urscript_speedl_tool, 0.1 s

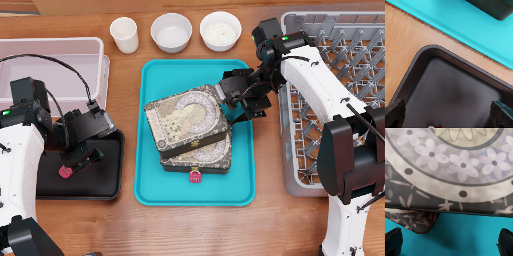R 75 797 359, -57 81 -14, -39 -11 91, 79. L -238 773 258, 33 92 20, 47 2 -88, 72. Camera 911, -2 93 36, 100 2 0

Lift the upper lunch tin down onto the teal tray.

speedl(in_tool([0.000, 0.000, 0.000, 0.00, 0.00, 0.00]), a=5) # right
rq_move(38) # right
speedl(in_tool([0.077, 0.025, 0.039, -0.01, 0.14, 0.13]), a=5) # left
rq_move(42) # left
